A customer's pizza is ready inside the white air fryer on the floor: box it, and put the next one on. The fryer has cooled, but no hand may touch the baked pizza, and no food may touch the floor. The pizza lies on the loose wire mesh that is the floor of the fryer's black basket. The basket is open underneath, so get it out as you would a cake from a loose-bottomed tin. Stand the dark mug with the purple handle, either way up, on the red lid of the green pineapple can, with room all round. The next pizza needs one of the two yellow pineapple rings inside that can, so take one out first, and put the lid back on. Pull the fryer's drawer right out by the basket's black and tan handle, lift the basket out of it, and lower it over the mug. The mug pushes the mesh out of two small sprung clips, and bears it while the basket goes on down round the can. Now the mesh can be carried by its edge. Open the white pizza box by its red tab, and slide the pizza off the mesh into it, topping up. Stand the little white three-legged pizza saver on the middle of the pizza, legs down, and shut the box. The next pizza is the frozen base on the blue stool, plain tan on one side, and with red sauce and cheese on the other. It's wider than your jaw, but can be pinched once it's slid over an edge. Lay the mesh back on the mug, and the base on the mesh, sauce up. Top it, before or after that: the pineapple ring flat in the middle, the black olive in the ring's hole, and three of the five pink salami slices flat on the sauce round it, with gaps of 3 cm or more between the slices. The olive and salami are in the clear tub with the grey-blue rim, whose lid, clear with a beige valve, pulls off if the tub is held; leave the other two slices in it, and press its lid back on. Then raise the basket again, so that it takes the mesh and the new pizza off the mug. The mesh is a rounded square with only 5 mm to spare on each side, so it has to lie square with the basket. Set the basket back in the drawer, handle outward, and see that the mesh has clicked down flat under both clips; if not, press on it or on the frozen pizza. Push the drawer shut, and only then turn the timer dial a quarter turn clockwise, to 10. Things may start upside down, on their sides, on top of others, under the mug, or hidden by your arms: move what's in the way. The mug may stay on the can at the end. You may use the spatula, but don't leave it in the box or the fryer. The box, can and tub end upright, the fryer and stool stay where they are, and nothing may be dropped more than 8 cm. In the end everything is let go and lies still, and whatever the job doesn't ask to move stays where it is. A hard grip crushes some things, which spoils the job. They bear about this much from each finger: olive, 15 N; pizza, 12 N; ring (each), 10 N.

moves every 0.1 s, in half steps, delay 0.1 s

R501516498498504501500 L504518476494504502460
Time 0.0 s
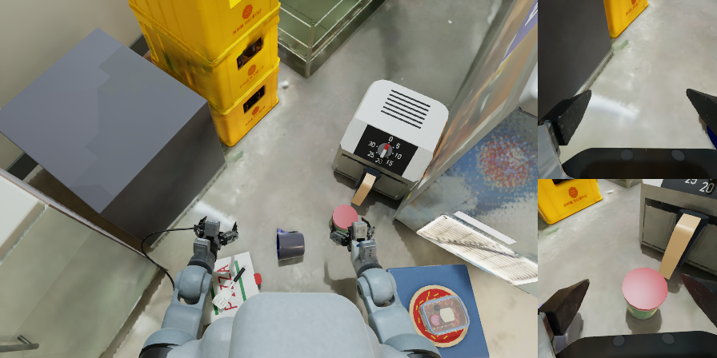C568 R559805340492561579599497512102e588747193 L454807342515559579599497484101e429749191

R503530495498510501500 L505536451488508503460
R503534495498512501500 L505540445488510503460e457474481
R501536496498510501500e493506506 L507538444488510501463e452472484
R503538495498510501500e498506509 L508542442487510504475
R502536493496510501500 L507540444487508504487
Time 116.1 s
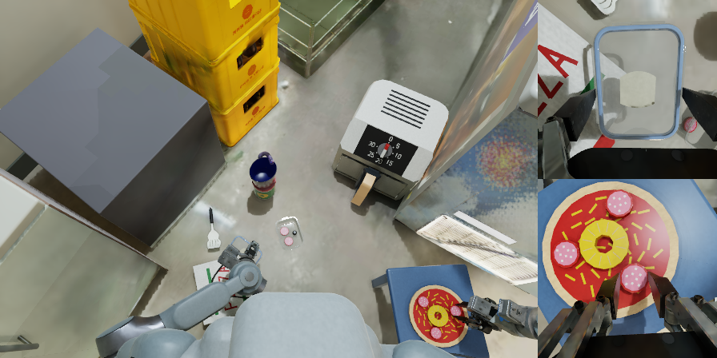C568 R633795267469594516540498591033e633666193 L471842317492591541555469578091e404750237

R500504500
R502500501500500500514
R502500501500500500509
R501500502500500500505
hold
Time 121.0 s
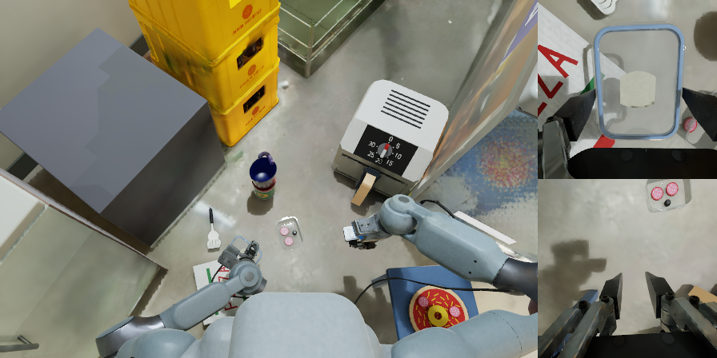C568 R559802320483598501480495598028e636691266 L471842317492591541555469578091e404750237

R455548525
R453548526501498496500
R455548525
R453548526499498496500
R455548525498498494500
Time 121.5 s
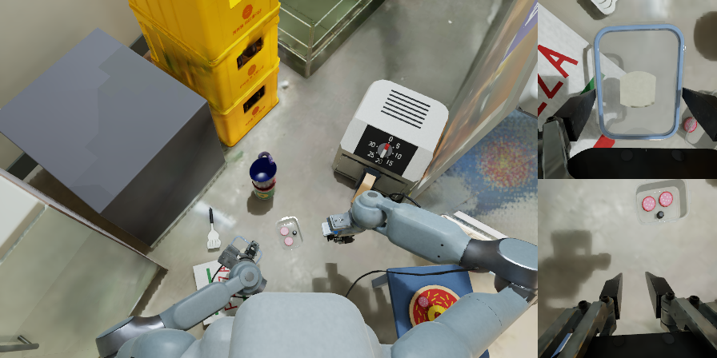C568 R546813326485599501477496597028e626701280 L471842317492591541555469578091e404750237

R456548529
R456548529501500496500
R458548528
R454548528501498496500
R456550527500498494500
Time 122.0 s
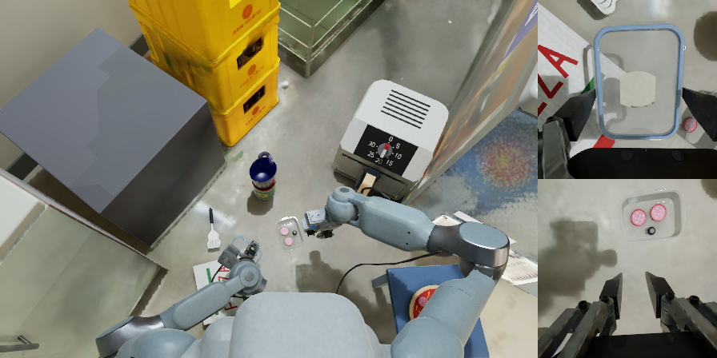C568 R533825333488599501476497597028e613710291 L471842317492591541555469578091e404750237

R460544526
R478530519
R484526517501500496500
R479524514
R476522511
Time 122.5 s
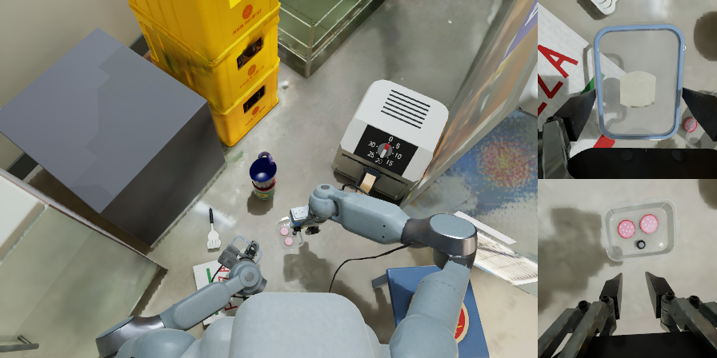C568 R524833338491600501474497597028e601716298 L471842317492591541555469578091e404750237

R489520512
R491516511
R490514509
R490512507499500498500
R491510507
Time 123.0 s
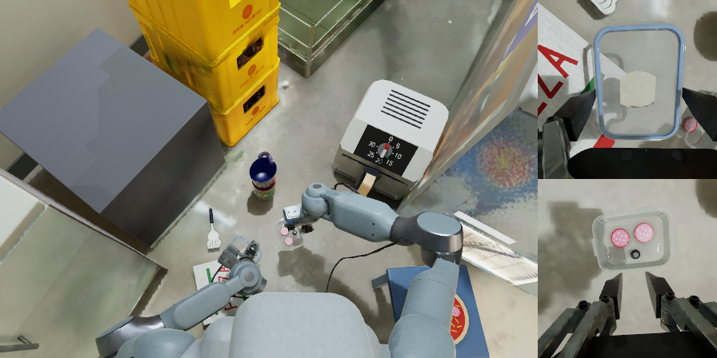C568 R520837340492600500474498597028e596719300 L471842317492591541555469578091e404750237

R491510507
R493512506
R494508502
hold
hold
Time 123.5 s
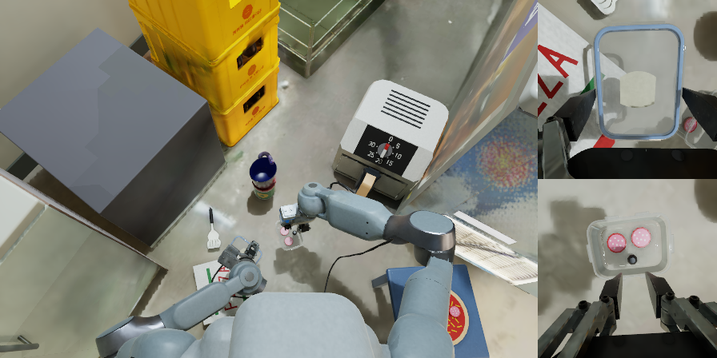C568 R518839341493600500474498597028e592720301 L471842317492591541555469578091e404750237

hold
R500528500501498498500
R498554501
R498560494
R502550499500498500500
R501538502
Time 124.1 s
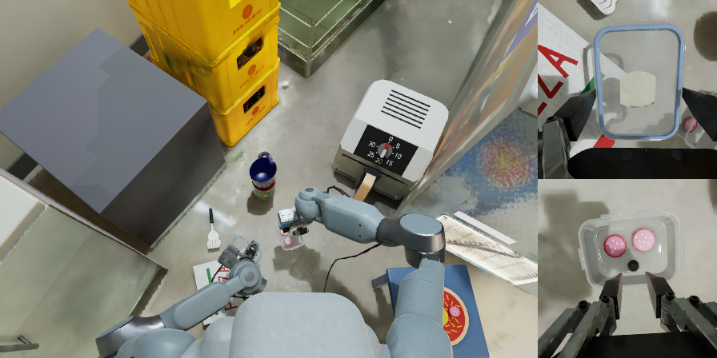C568 R517848340493600500473498596028e588724300 L471842317492591541555469578091e404750237

R502530501
R502526501
R500526500
R500526500
R500526500
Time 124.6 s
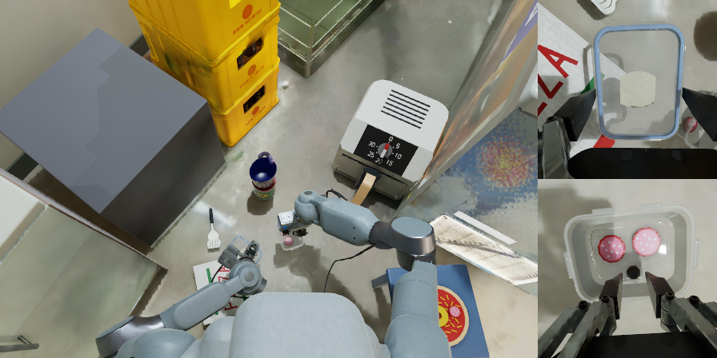C568 R517855340493600500472498596028e584728299 L471842317492591541555469578091e404750237

R501516502
R502506501
R501500502500500500495
R501500502500500500495
R501500502500500500494
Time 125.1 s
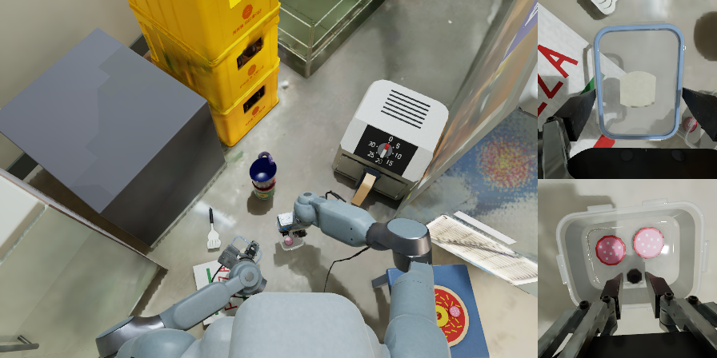C568 R517858340493600500472498596026e582729299 L471842317492591541555469578091e404750237

R498498501500500500494
R498498501500500500494
R500498500500500500494
R500500500500500500494
R501500502500500500494
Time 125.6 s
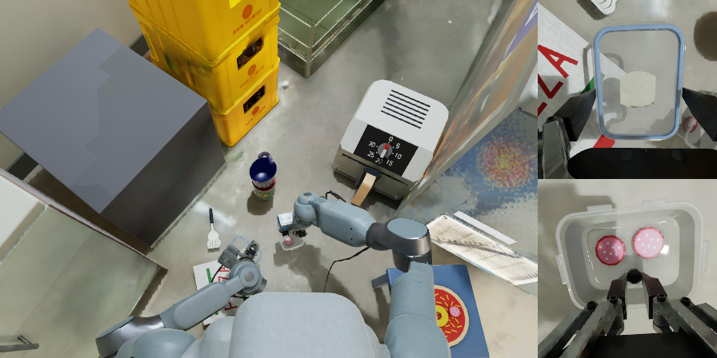C568 R517858340493600500472498596017e582729299 L471842317492591541555469578091e404750237

R501500502500500500495
hold
R500500500500500500507
hold
hold
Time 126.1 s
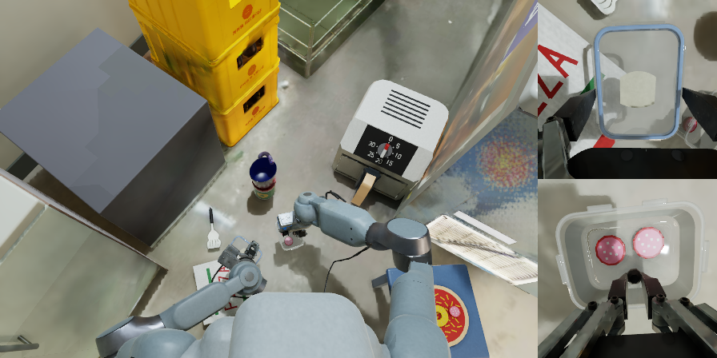C568 R517858340493600500472498596016e582729299 L471842317492591541555469578091e404750237

R500486500
R500474500
R501456502
R498444501
R496434501
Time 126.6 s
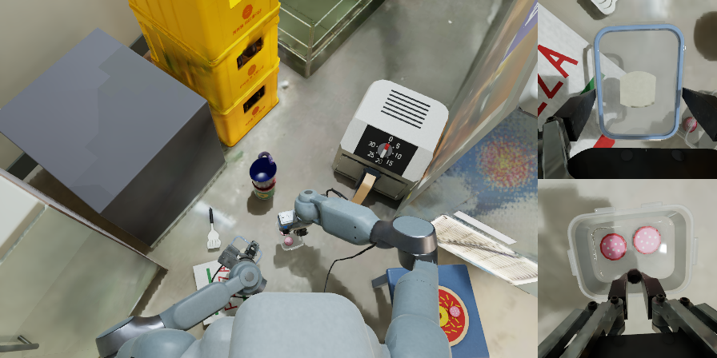C568 R518852340494600500473498596016e585726299 L471842317492591541555469578091e404750237

R494430500
R494458500
R494486500
R501500496
R501500496
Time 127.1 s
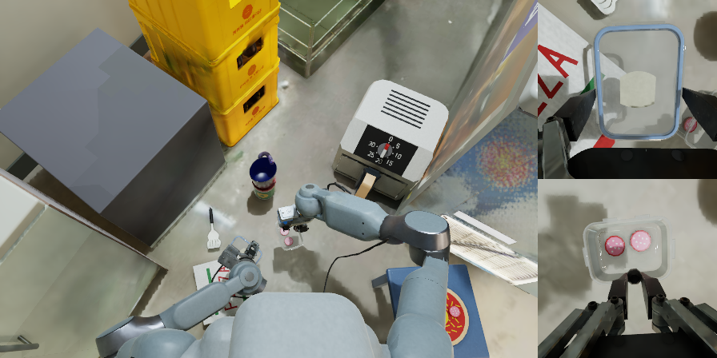C568 R517842341493600500472498596016e590721301 L471842317492591541555469578091e404750237

R501502496
hold
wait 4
R520480490
R540460478
R547448476
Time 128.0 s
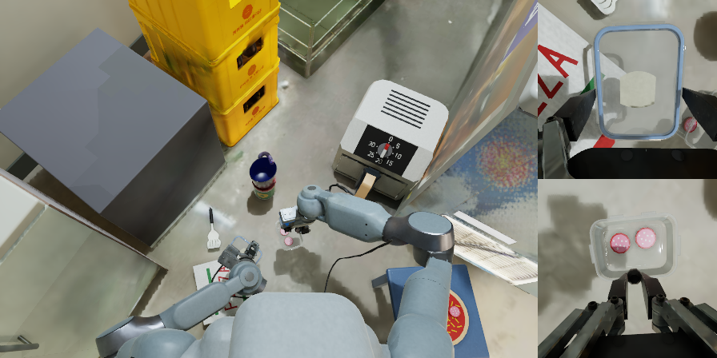C568 R520840339493600500473498596016e593720300 L471842317492591541555469578091e404750237

R524464483
R524466483 Le507506481
R535456478501496502500 Le509506479
R547448476
R525464485
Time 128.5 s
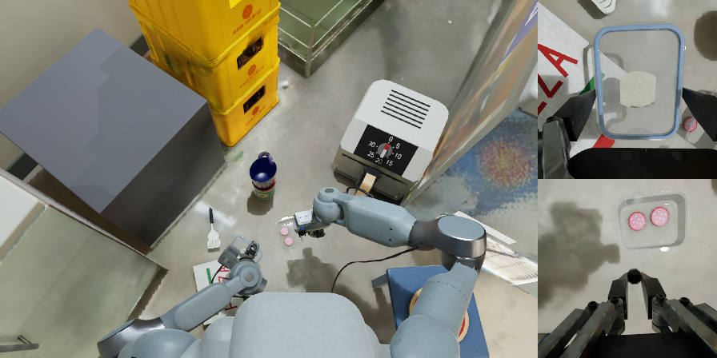C568 R531829333493600500472498596016e607713295 L471842317492591541555469578091e405751235

R524466483
R537456477499498502500
R549450476
R525466485 Le508504483
R522466483 Le508504483
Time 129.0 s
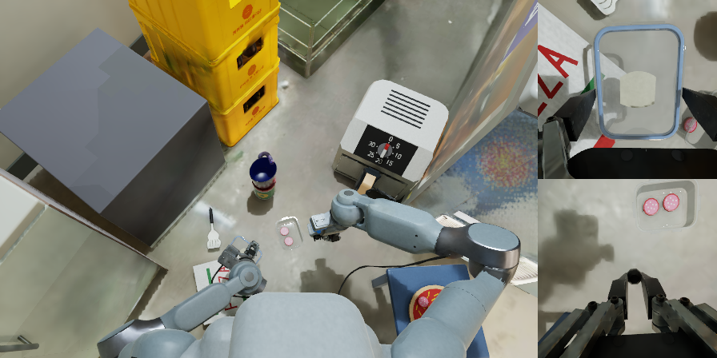C568 R541820328492600499472499596016e618705289 L471842318492591542555469577091e405751235

R537456477
R548450478501498502500
R525466485
R527466484 L519496522504506501490
R537456477 L537492542507510504490
